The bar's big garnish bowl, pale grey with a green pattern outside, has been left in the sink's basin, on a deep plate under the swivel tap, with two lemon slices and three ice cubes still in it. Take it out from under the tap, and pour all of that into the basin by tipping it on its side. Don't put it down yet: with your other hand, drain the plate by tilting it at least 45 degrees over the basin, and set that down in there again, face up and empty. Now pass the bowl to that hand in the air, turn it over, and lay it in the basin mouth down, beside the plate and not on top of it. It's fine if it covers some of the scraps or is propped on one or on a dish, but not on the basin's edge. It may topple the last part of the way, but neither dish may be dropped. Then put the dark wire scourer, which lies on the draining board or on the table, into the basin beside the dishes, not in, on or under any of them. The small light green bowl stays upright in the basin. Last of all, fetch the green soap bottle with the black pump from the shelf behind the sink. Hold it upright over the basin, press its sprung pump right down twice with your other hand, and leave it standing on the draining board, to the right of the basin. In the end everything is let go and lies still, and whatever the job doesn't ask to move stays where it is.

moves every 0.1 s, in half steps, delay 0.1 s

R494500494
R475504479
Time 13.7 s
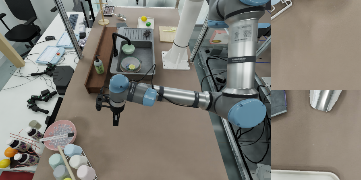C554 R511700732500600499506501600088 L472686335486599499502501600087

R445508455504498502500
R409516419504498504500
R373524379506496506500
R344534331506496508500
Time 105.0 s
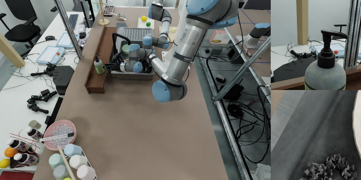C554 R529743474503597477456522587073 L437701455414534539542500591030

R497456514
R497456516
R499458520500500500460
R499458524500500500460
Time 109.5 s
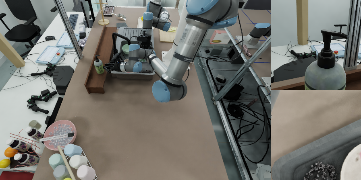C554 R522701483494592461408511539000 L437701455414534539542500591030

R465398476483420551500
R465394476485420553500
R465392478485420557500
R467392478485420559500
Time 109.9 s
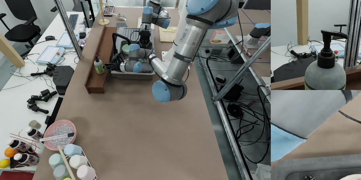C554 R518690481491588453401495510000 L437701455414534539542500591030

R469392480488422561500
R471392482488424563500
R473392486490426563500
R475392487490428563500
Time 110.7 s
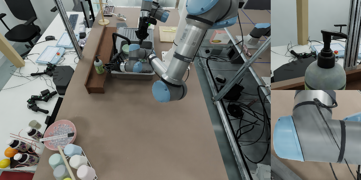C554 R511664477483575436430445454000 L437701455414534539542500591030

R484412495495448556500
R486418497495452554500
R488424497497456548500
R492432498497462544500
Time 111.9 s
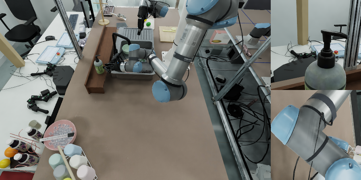C554 R508646477479565427481424438000 L437701455414534539542500591030

R500496498
hold
hold
hold
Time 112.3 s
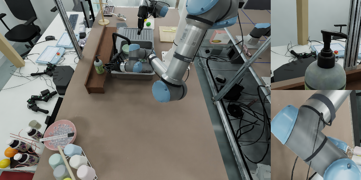C554 R508645476479564426483423438000 L437701455414534539542500591030

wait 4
L490504505500500500540
L479510509500500500540
L469514514500500500540
L463514516500500500540
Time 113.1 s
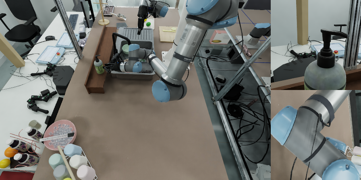C554 R508645476479564426482423438000 L436702456414534539542500591039

L461514518500500500540
L461514518500500500534
L463514516500500500519
L467512516500500500518
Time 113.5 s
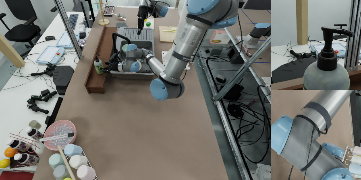C554 R508645477479564426482423438000 L432704458414534539542500591075

L469510514500500500513
L475508511
L477508509
L479506509
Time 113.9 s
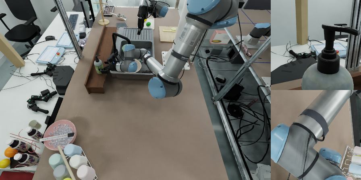C554 R508645477479564426482423438000 L429705459415534539542500591087

L480506507
L480506507
L482506507
L482504507
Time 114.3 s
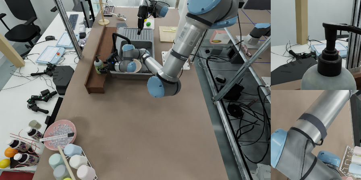C554 R508645477479564426482423438000 L426706461415534539542500591087

L484504505
L486504505
L488504505
L488502505
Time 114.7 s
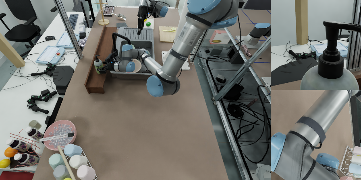C554 R508645477479564426482423438000 L424707461415534539542500591087

L490502505
L490502503
L490502503
L490502503
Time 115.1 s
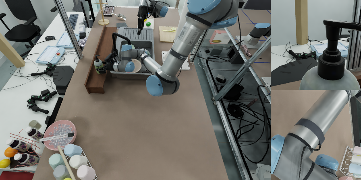C554 R508645477479564426482423438000 L424707462415534539542500591087

L490502503
L490502503
L490502503
L490502503
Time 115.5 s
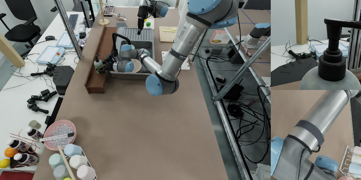C554 R508645477479564426482423438000 L423708462415534539542500591087

L490500503
L490500503
L492500502
L494500502
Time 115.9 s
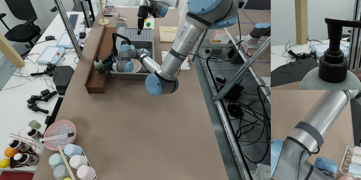C554 R508645476479564426482423438000 L422708462415534539542500591087

hold
hold
hold
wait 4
L502500500500500500460
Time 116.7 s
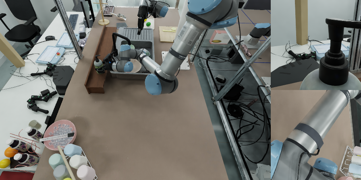C554 R508645476479564426482423438000 L421708463414534539542500591087

L502500500500500500460
L502500500500500500460
hold
L502500500500500500460
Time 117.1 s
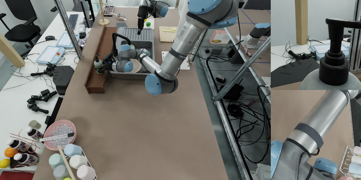C554 R508645476479564426482423438000 L421708463414534539542500591072

L502500500500500500460
L500500500500500500460
L500500500500500500460
hold
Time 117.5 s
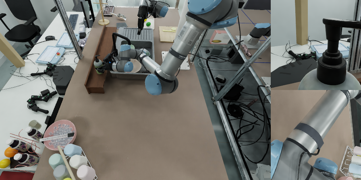C554 R508645476479564426482423438000 L421708463414534539542500591066

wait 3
L500490500
L502478500
L506468500
L512460497
L516458493
L521458491
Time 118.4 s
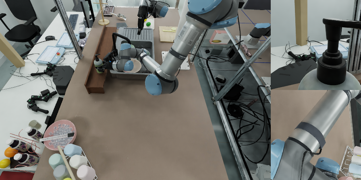C554 R508645476479564426482423438000 L422704463415534539542500591066

L525458491
L520468491
L514478493
L506486496
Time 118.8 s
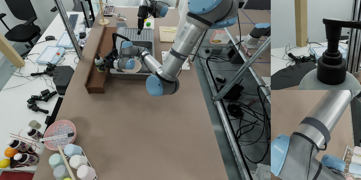C554 R508645476479564426482423438000 L425700462415534539542500591066

L502492496
L500494498
L500496498
hold
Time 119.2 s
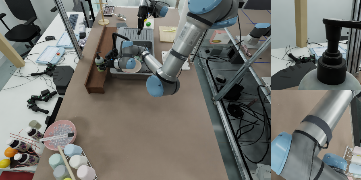C554 R508645476479564426482423438000 L426699462415534539542500591066

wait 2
L512504505500502500490
L547508521500510500490
L603510544498520498490
L668512570498532498490
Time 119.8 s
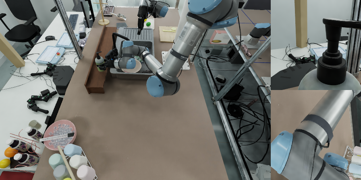C554 R508645477479564426482423438000 L428699462415534541543500590066

L729504587496542498490
L696500571498534498490
L728486571498540498490
L750466568500542500490
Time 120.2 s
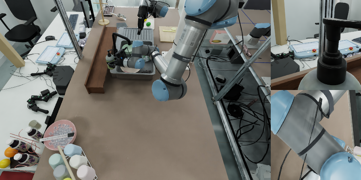C554 R508645477479564426482423438000 L452699472423535552556501583066

L703468552500534500490
L723450549500538500490
L725434539502540500490
L726420533502540500490
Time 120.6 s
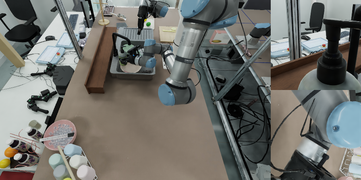C554 R508645477479564426482423438000 L479695478432535564569501573066

L706418524504536500490
L661428517504528500490
L607450510502520500490
L564470506502512500490
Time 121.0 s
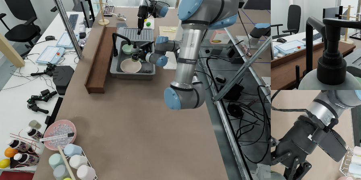C554 R508645477479564426482423438000 L500686481441534573578500563066

L534484504500506500490
L518494503
L510498501
L506500502
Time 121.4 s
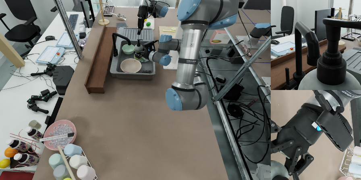C554 R508645477479564426482423438000 L505683481443534575580500560066

hold
hold
hold
hold
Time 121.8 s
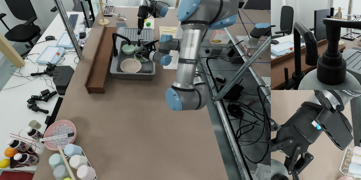C554 R508645477479564426482423438000 L506683481444534575580500560066

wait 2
R500510500
R500520500
R500530500
R500534500
R500536500
R500534500
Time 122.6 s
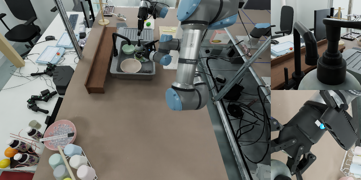C554 R508649477479564426482423438000 L506684481444534575580500560066

R500532500
R500530498
R500526498
R500524498
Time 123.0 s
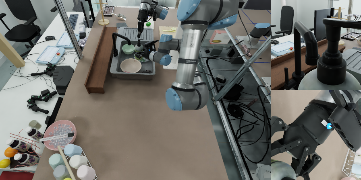C554 R508652477479564426482423438000 L506684481443534575580500560066

R500522500
R500520500
R500518500
R500516500
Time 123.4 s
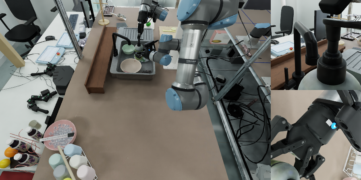C554 R508654477479564426482423438000 L506684481444534575580500560066

R500516498
R500516500
R500514500
R500514500
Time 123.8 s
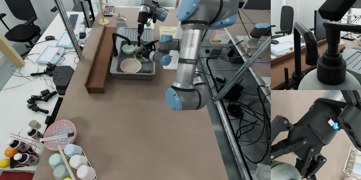C554 R508655477479564426482423439000 L506684481444534575580500560066

R500514500
R500514500
R500514500
R500514500
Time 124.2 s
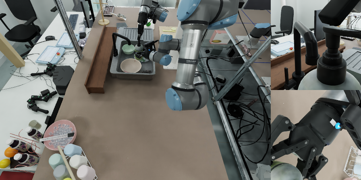C554 R508656477479564426482423439000 L506684481444534575580500560066

R500514500
R500514500
R500514500
R500514500
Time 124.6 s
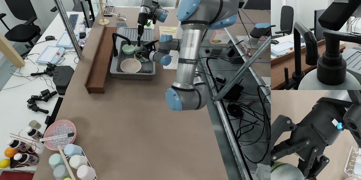C554 R508657477479564426482423439000 L506684481444534575580500560066

R500514500
R500512500
R500512500
R500512502
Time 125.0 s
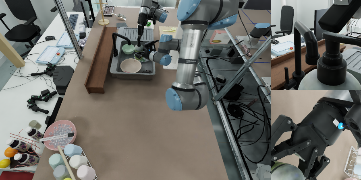C554 R508658476479564426483423439000 L506684481443535575580500560066

R498512502
R498512502
R498512502
R498512502
R498512502
R498512502
R498512502
R498512502
R498512502
R498512502
R498512502
R498500502
R498488502
R498476502
R498468502
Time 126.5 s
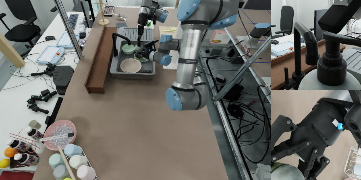C554 R508657476479564426482423438000 L506683482444534575580500560066

R498470502
R498478500 L500504496
R498492500 L500504496
R498502500 L500504496
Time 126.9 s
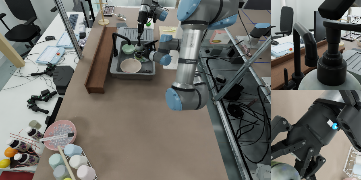C554 R508654477479564426482423438000 L506683482444534575580500560066

R500508500 L500504498
R500510500
R500512500
R500514500
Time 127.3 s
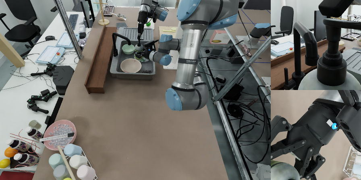C554 R508654477479564426482423438000 L506683481444534575580500560066

R500516500
R500516500
R500516500
R500514500
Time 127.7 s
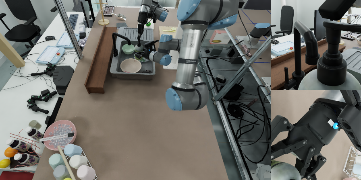C554 R508656477479564426482423439000 L506684481443535575580500560066

R500514500
R500514500
R500514500
R500514500
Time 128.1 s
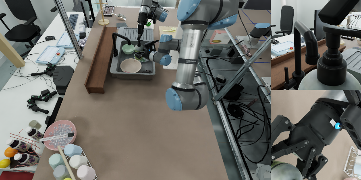C554 R508656476479564426482423439000 L506684481443534575580500560066

R500514500
R500514500
R500514500
R500512500
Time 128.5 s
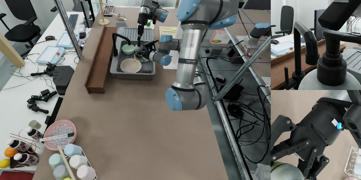C554 R508657476479564426482423439000 L506684481443534575580500560066

R500510500
R500508500
R500508502
R500508502
R498508502
R498508502
R498508502
R498508502
R498508502
R498508502
R498508502
R498508502
R498496502
R498484502
R498472502
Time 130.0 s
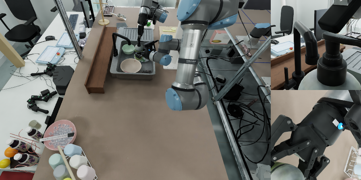C554 R508658477479564426482423439000 L506684482444534575580500560066

R498460500
R500458500
R500456500500502500540
R500456500500502500540
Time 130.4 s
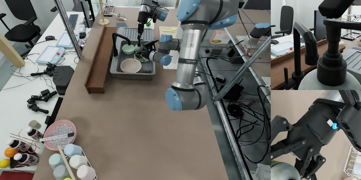C554 R508654477479565427482424438000 L506683482444534575580500560066

R500450498500500500540
R498452498500500500540
R498464498500500500532
R498474498500500500517
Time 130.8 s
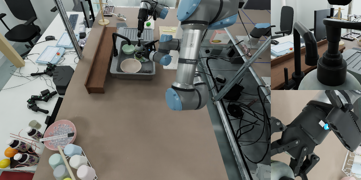C554 R508649477479565427482424438038 L506683482444534575580500560066

R498484500
R500490500
R500494500
R500494500
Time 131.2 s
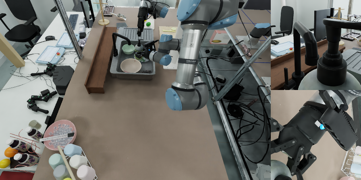C554 R508647477479565427482424438040 L506683482444534575580500560066

R500496498
R498496498
hold
hold
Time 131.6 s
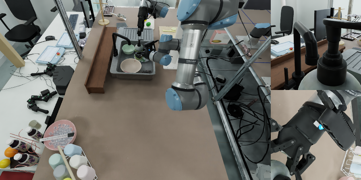C554 R508647477479565427482424438040 L506684482443534575580500560066

hold
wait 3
R487504517
R454508565
R410512633
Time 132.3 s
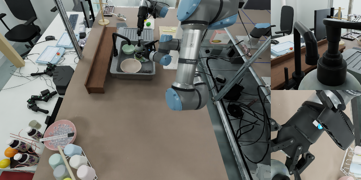C554 R507647477479565427482424438040 L506684481443534575580500560066

R368508714
R387504691
R376494744
R413492685
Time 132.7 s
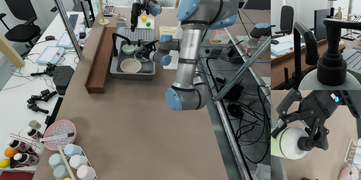C554 R493648499479565427482424438040 L506684481443534575580500560066

R409482732
R417472759
R436474714
R450470715
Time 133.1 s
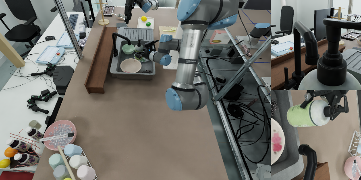C554 R482646527479565427482424438040 L506684481444534575580500560066

R468474672
R481480621
R491486579
R496492542
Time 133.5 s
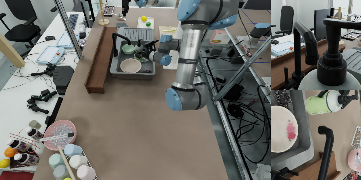C554 R478643546479565427482424438040 L506684481444534575580500560066

R499496520
R501498510
R500498504
hold
